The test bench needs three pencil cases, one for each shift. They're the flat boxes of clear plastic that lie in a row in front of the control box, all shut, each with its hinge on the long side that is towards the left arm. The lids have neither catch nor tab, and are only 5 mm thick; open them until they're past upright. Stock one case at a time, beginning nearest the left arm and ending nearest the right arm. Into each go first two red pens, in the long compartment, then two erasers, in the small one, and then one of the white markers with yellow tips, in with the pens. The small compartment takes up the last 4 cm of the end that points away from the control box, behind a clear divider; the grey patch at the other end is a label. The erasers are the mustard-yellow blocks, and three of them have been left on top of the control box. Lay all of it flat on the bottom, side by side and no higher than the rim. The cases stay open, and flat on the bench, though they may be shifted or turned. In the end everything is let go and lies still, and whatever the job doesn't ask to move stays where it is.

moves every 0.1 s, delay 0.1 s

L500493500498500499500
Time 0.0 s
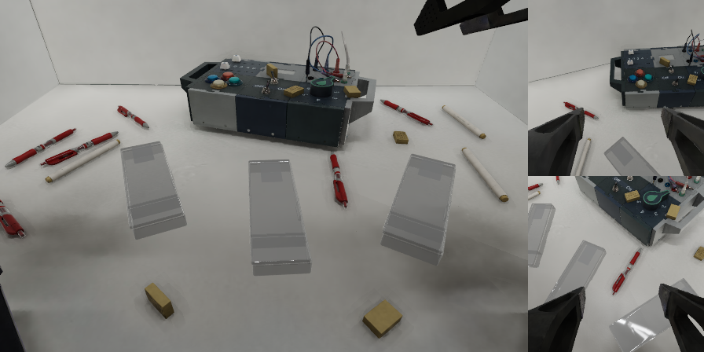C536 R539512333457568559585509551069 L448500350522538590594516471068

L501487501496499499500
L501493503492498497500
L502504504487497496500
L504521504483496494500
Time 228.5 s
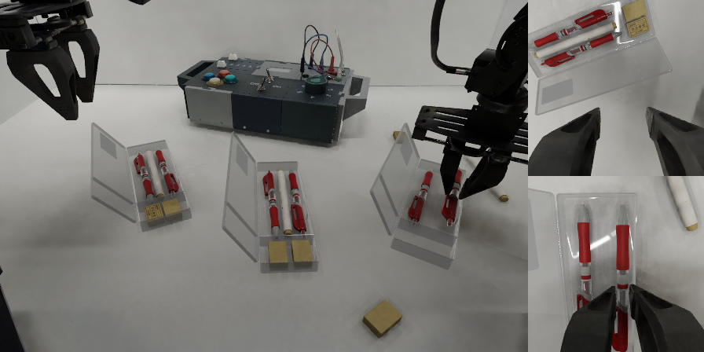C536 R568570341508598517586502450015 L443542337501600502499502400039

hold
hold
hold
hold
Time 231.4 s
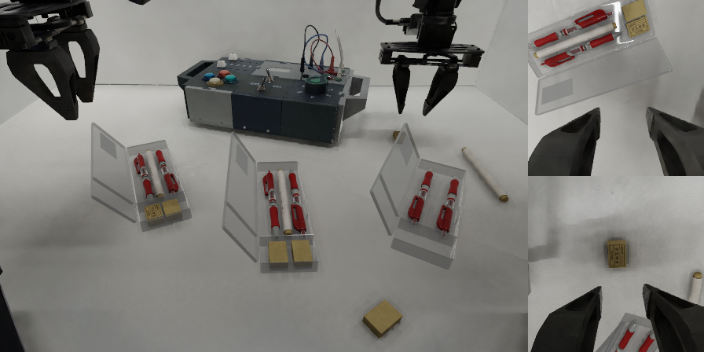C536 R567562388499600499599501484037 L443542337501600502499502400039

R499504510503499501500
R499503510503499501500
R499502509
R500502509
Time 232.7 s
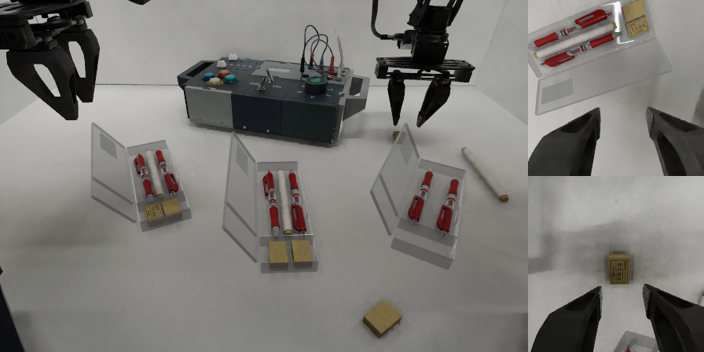C536 R566568390498600499599502487037 L443542337501600502499502400039

R499496503
R500496503
R500496502
R500496501
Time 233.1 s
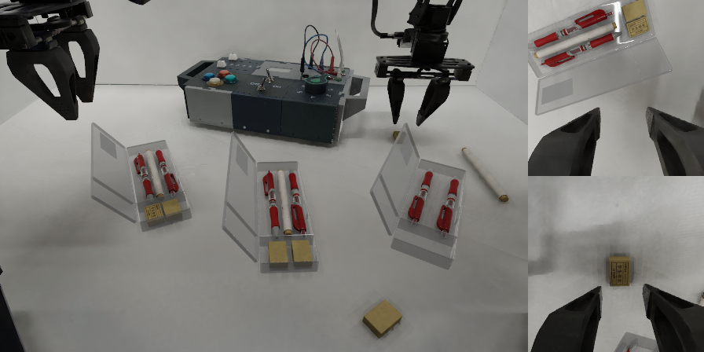C536 R567568391498600500599502487037 L443542337501600502499502400039

R500497501
R500498501
hold
hold
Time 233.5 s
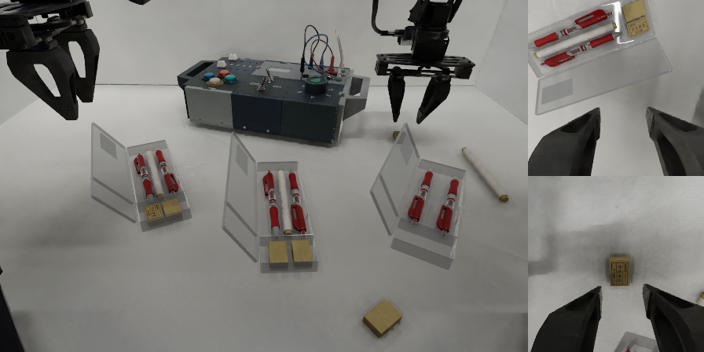C536 R567567391498600501599502487037 L443542337501600502499502400039

hold
R500507500
R499513500
R500516499
R500519497
R501516495
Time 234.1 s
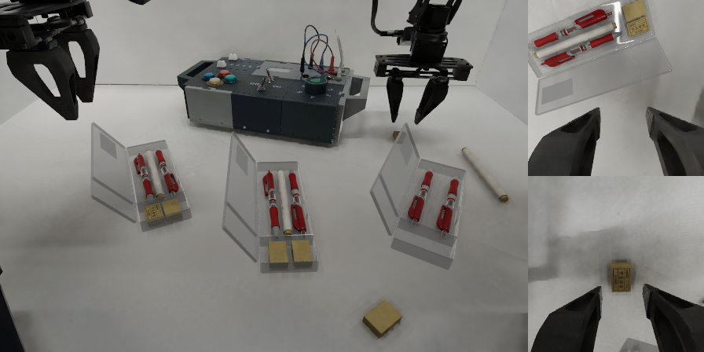C536 R566569393498600503599502487037 L443542337501600502499502400039

R501515495
R500516494
R500518494
R500517494
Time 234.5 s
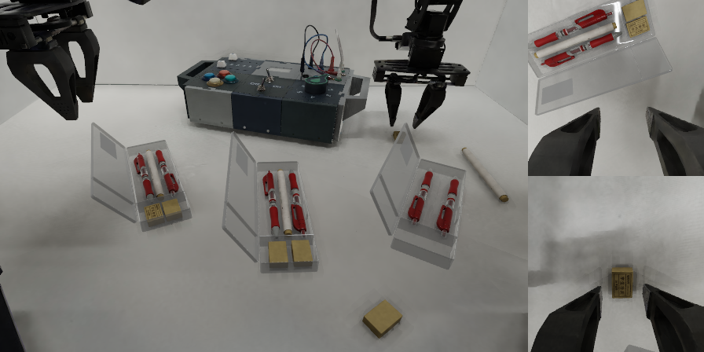C536 R566571393498600503599502487037 L443542337501600502499502400039

R500516494
R501515493
R501513493
R501511494
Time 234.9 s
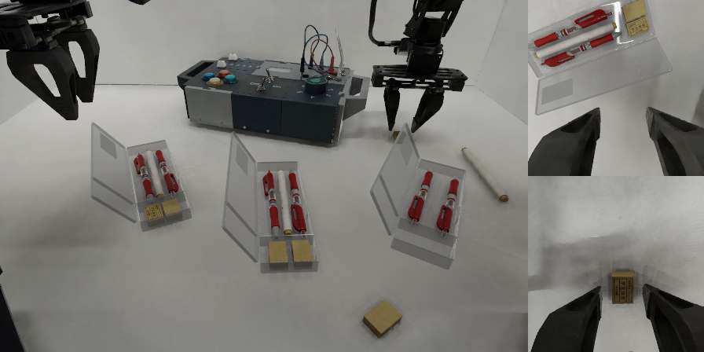C536 R566573393498600504599503487037 L443542337501600502499502400039

R500510493497500500500
R500510493497500500500
R500509493
R500509493
R500508494
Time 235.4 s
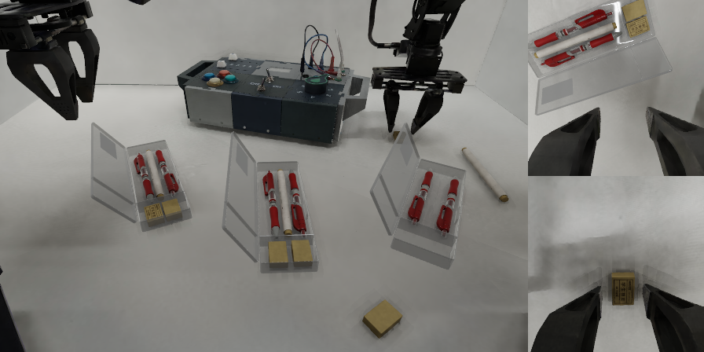C536 R566574393498600503599502487037 L443542337501600502499502400039

R500505495
R500503497
R500502498
hold
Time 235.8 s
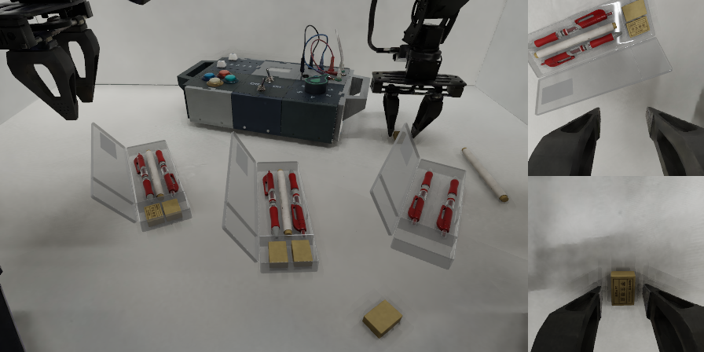C536 R566575392498600501599502487037 L443542337501600502499502400039

hold
hold
R500500500500500500462
R500500500500500500462
R500500500500500500476
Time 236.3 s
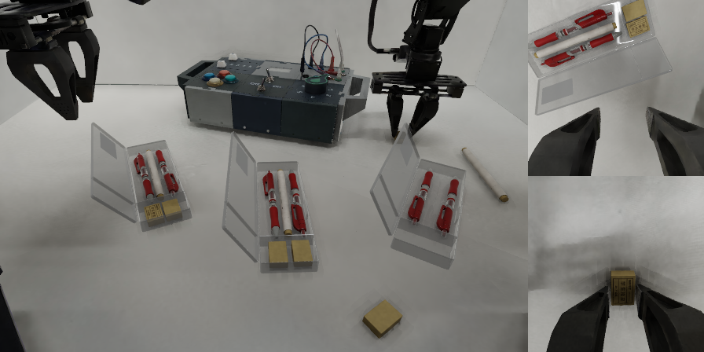C536 R566575392498600501599502487021 L443542337501600502499502400039

R500500500500500500479
R500500500500500500479
R500500500500500500479
R500491499
R501483497
R499467491500502500490
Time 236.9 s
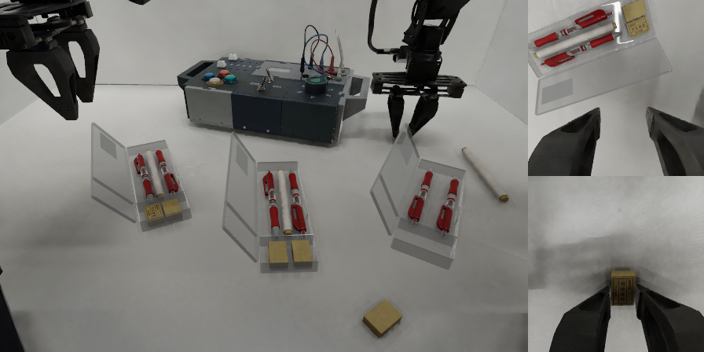C536 R566575390498600499599502487021 L443542337501600502499502400039

R497452488502504501490
R494442479502506501490
R492439470502507500490
R489453465502507500490
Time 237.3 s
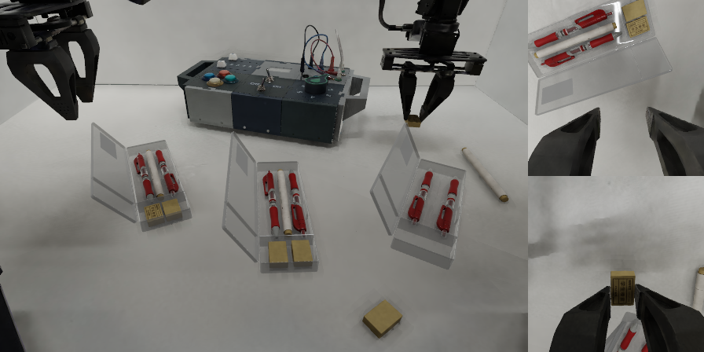C536 R567559383498600500598502479021 L443542337501600502499502400039

R487468463502506500490
R488479462501505500490
R492486474501503500490
R492493474501503500490
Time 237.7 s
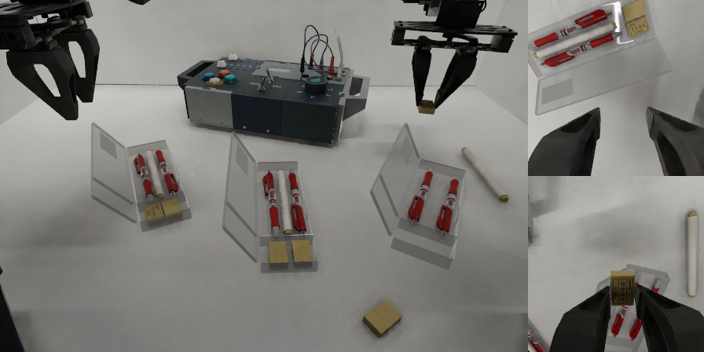C536 R564551372498600500596502473021 L443542337501600502499502400039

R491499468501504500490
R489501462501504500490
R491501472
R492502472501503500490
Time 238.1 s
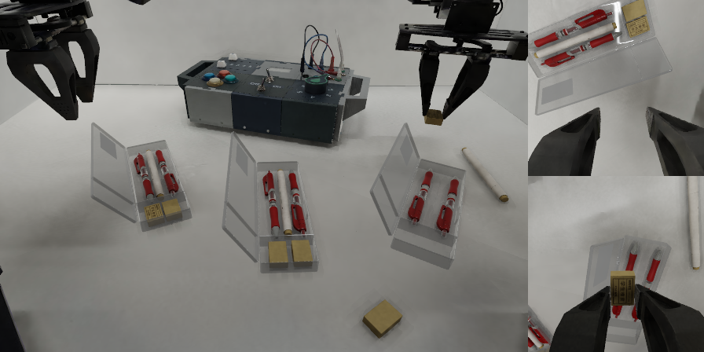C536 R562550361498600501595502468021 L443542337501600502499502400039

R492503467501504500490
R490504461501504500490
R492503471
R492504471500503500490
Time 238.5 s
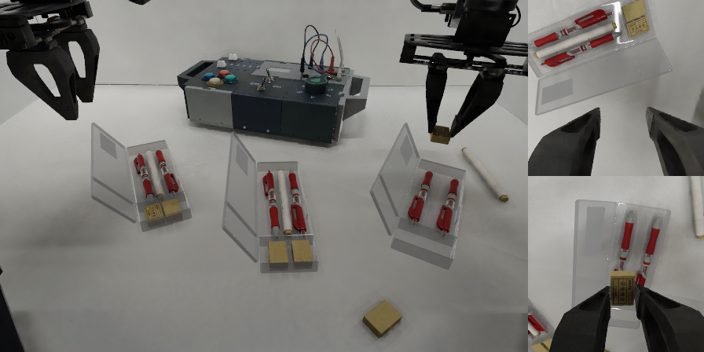C536 R559551348497600502593503463021 L443542337501600502499502400039

R492505466500504500490
R490505460500504500490
R492504470
R493509471500503499490
